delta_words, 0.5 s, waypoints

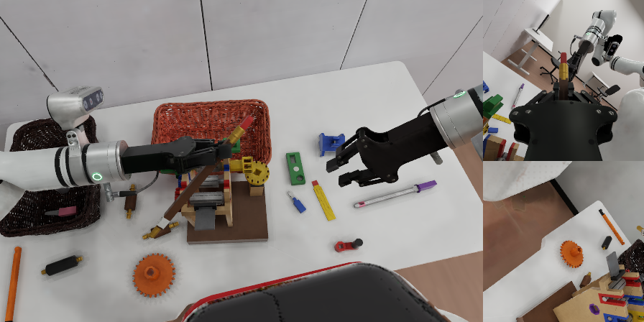R 148 440 205, -71 69 -10, -66 -62 43, 26. L -27 413 226, 99 0 13, 9 -66 -74, 12. Camera 792, 0 89 45, 100 0 0

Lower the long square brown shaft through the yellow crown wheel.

R left 55 up 2 away 3 tipaway 25 ccw 11 tipleft 17 open 1 L close 12
